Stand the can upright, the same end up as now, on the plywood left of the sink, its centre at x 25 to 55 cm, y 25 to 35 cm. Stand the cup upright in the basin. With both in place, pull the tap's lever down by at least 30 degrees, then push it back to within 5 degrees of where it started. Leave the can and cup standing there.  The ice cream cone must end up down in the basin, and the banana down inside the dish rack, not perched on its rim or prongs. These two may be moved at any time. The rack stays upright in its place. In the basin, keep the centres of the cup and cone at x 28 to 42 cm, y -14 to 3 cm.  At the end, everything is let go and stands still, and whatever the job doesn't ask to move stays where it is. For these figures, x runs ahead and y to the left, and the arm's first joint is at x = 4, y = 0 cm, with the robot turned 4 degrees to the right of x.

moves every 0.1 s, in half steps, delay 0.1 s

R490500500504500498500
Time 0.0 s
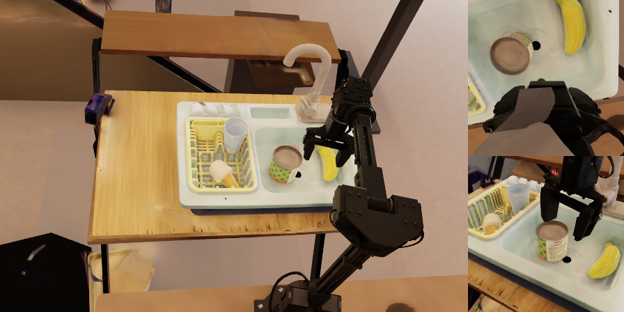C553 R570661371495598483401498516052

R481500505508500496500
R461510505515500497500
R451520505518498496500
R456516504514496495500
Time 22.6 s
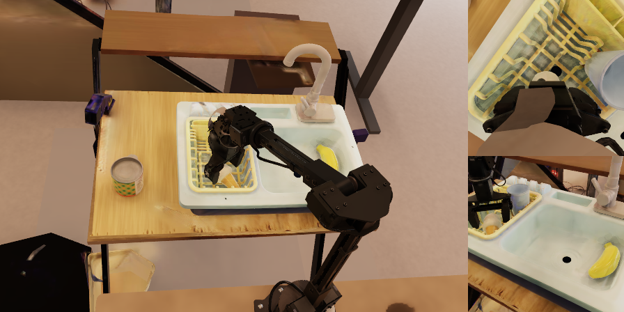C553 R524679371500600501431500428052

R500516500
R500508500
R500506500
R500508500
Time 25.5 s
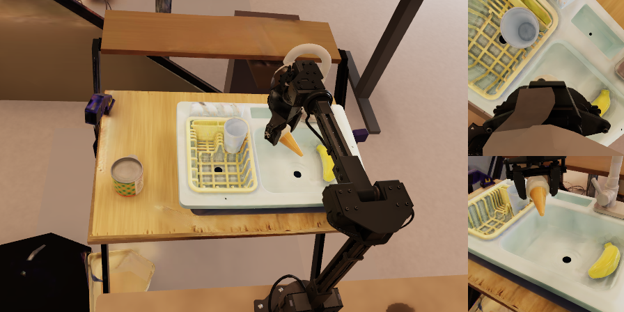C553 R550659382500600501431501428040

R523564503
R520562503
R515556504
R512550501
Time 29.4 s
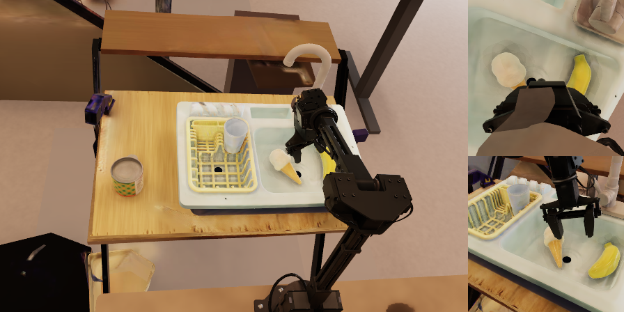C553 R569674383526596502411525462044

R533498500513524483500
R526498500510518487500
R521500499509514489500
R518504499509512489500
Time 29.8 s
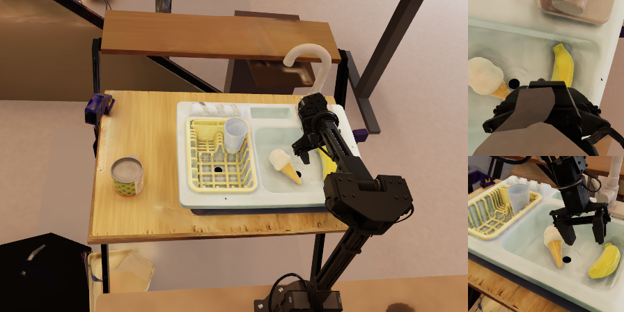C553 R575675383536593504409536478044

R517504498509512489500
R516504499507510490500
R513506500505508491500
R511508499505506494500
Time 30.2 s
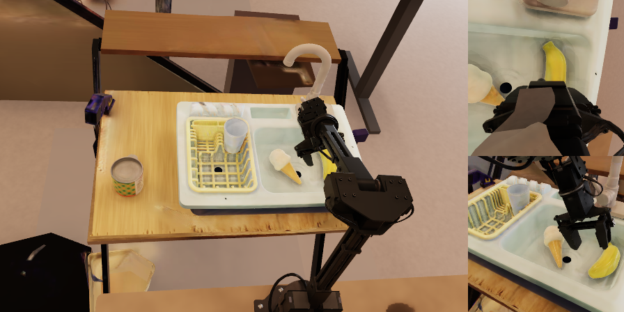C553 R577676383542591505410542487044

R508504499504504495500
R506498499
R504496501
R504496501
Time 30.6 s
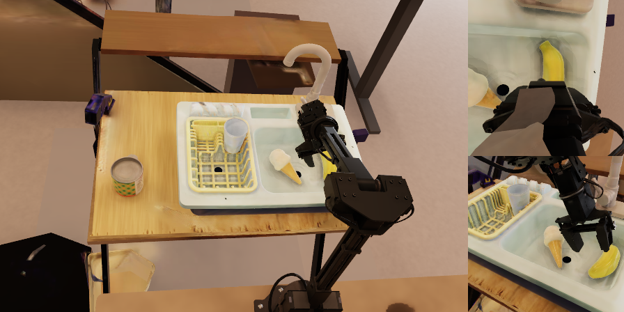C553 R578676383543590506411543490044

R503496502
R504498501
R504496501
R504496501
R504496501
R504496501
R504496501
R506498499
R504498501
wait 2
R504502501
R510506500
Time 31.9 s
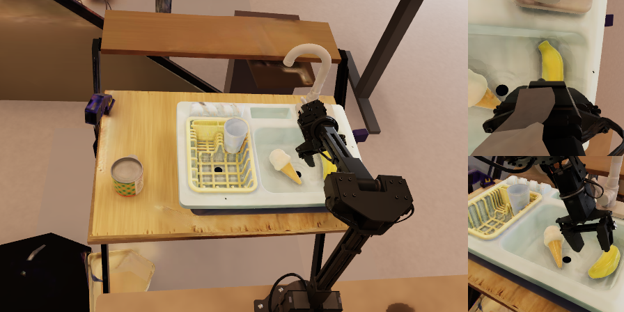C553 R578676383544590506411544490044

R516518502
R519526502
R517524498
R511520499
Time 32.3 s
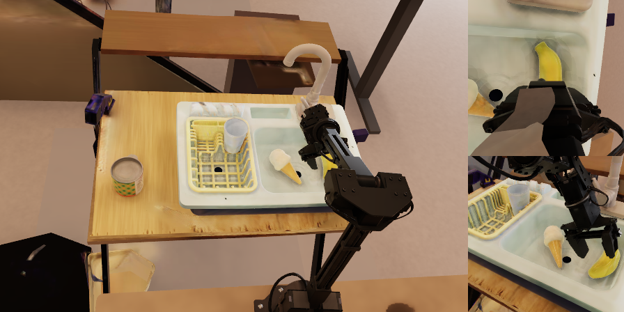C553 R581680383544590506411545490044

R510518500
R509516502
R510514500
R508512499
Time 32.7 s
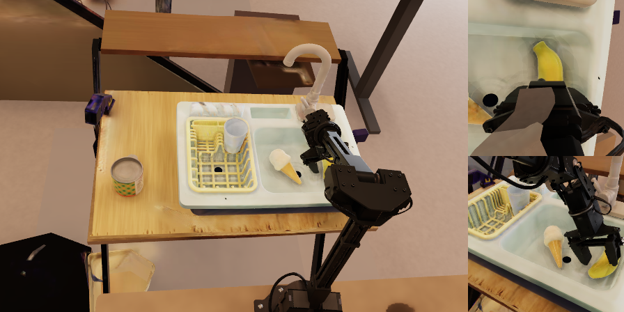C553 R583683383544589506411545490044

R506510499
R506510499
R504508501500500500489
R503508500500500500489
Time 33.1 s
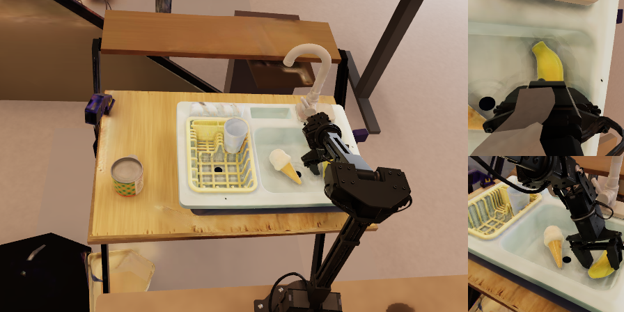C553 R584685383544589506411545491041

R503506500500500500461
R500504500500498500464
R500504500500498500468
R500504500500500500469
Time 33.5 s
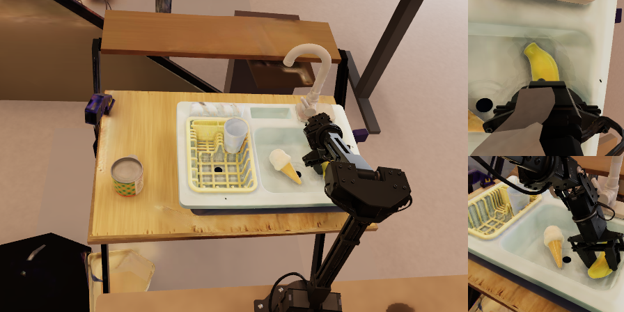C553 R584685383544589506411545491032

R500504500500500500469
hold
R498504499
hold
R501504498
R498504499
R498504499
R498504499
R501504498
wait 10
R496490499
R494480498499498502490
R473452492495494506490
R456424489494490508490
R436402491497484513490
R420394492499480517490
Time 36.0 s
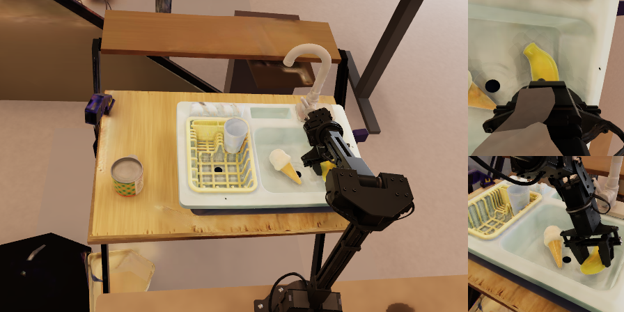C553 R580679380541591500410541485031

R415394490499480517490
R413398486498480519490
R418424485498478519490
R424450484499480517490
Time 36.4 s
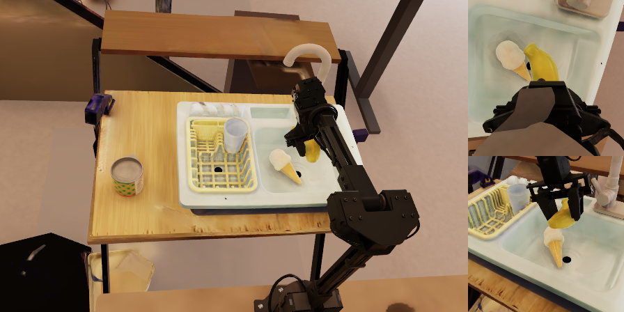C553 R565661378530595502408530473031

R425462483497480518490
R423470481497478518490
R422480480498478519490
R420486479497478518490
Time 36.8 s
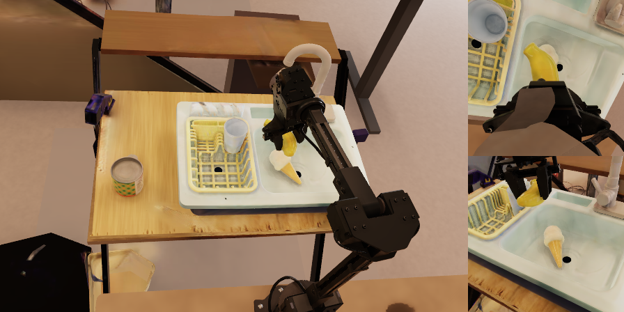C553 R551656375520598502410519461031

R442486483499484512490
R443490482499484512490
R432494480498482516490
R420496479498478519490
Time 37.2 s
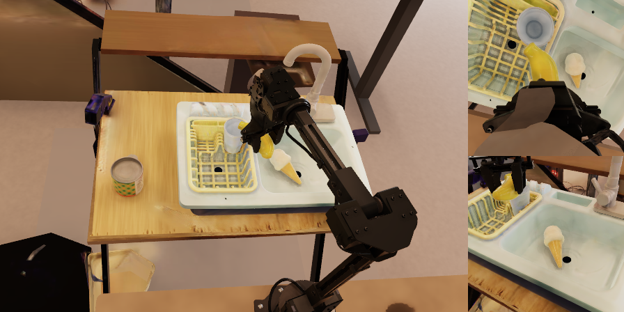C553 R539656372511599502414511451031

R450494487500486513490
R462516491501490511490
R459540491501490511490
R463542486498490509490
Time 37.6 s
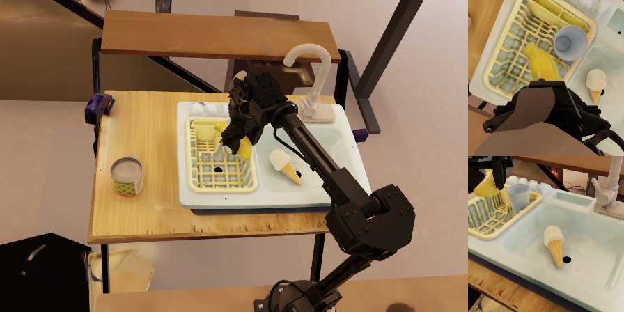C553 R529657371502600505418504443031

R474550488496492505490
R483554492499496504490
R488552493
R488540493
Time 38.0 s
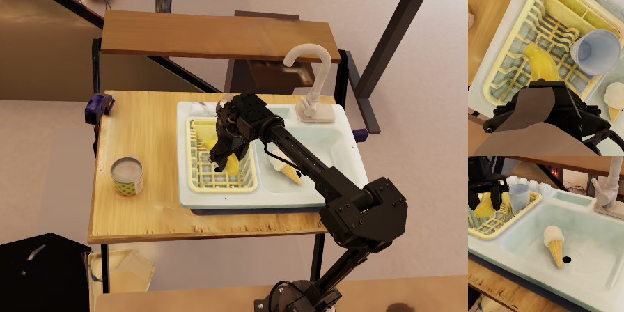C553 R526669370499600505420502440031

R489518494
R489516494499498504490
R490518497
R491518495
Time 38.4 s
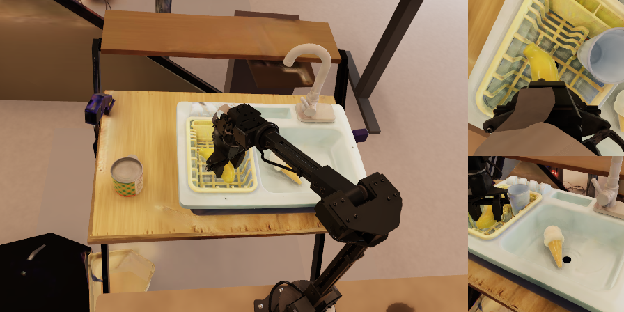C553 R525676370499600505420502440031

R491512495
R491508495
R490508497
R490508497
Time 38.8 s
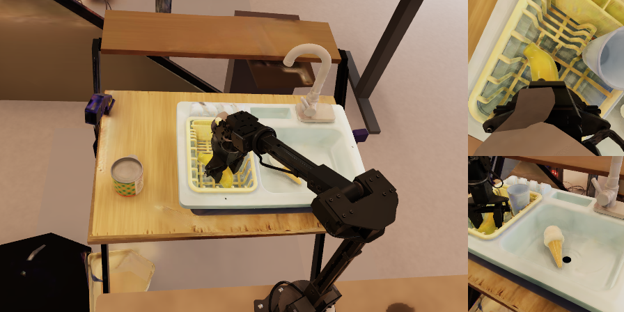C553 R524679370499600505420502439031

R491506495
R492506497
R492502497499498504514
R492496497499498504514
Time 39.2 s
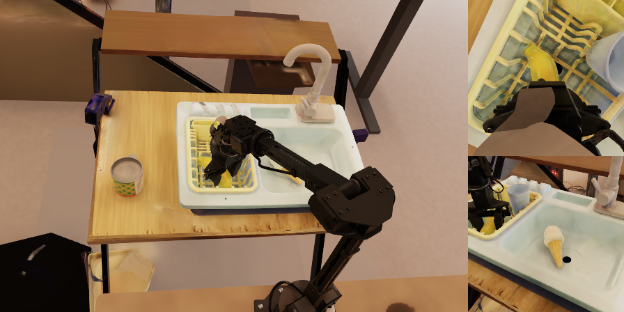C553 R524682370498600505421502439032

R492496497498500503512
R493494500
R493492500
R494492498
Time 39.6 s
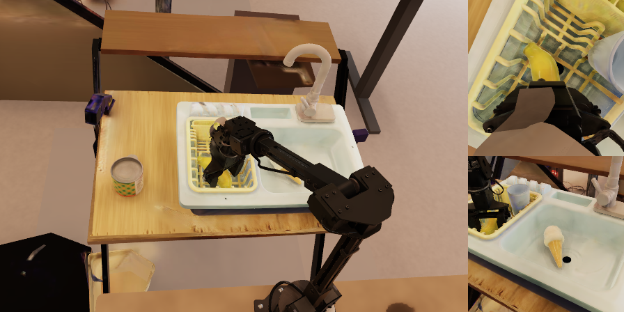C553 R524683370498600504420501440044

R495492496
R494492498
R493492500
R494492498
R494492498
R494492498
R494492498
R494492498
R493490500
R494492498
R494492498
R494492498
R494492498
R494492498
R493490500
R494492498
R494492498
R494492498
R494492498
R494492498
R494492498
R494492498
R494492498
R493490500
R493490500
R496494499
R497494498
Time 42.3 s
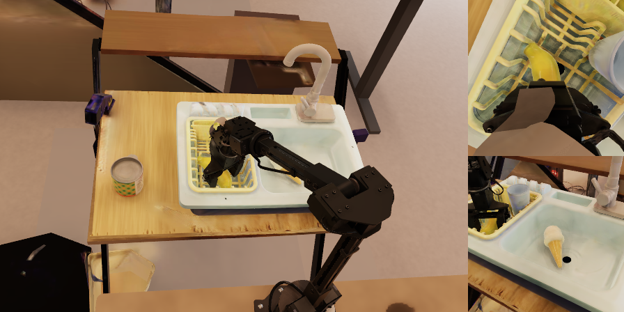C553 R524683369498600504420500440044

R497482498
R496470499
R496436499
R497404500
R504388518504500505500
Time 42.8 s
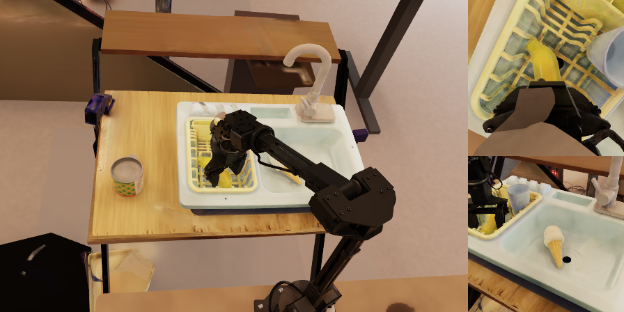C553 R524677369500600500420500440044

R510392533501500506500
R521428549498500506481
R530462563498502506481
R532480560492504504490
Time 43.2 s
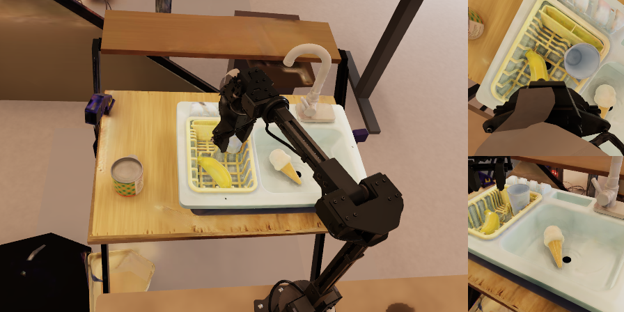C553 R526658376496600501421498439032

R520490536493502502500
R517502531496502502500
R515506529
R517508531495500504500
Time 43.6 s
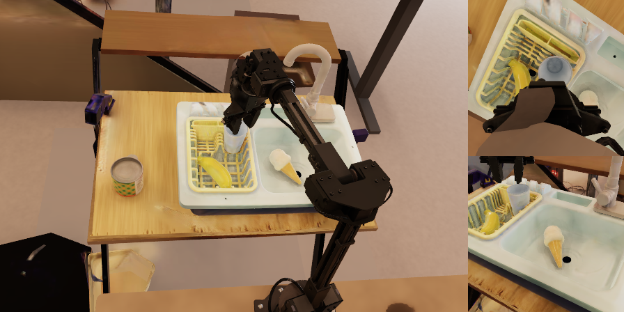C553 R530658384495600498419495441026

R515506524
R511504519
R508502516498500503500
R504500508
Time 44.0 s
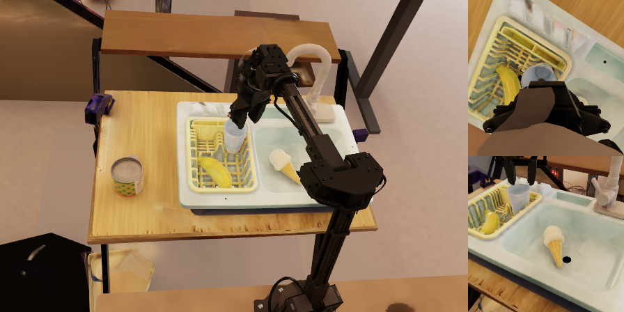C553 R533660390494600496419493442026

R504502505
R504504505
R502506507
R504504508
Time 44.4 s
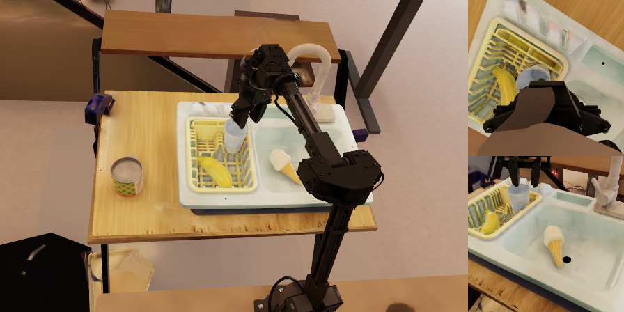C553 R534662391494600495419492442026

R502502507
R501496506
R498494503
R498492503
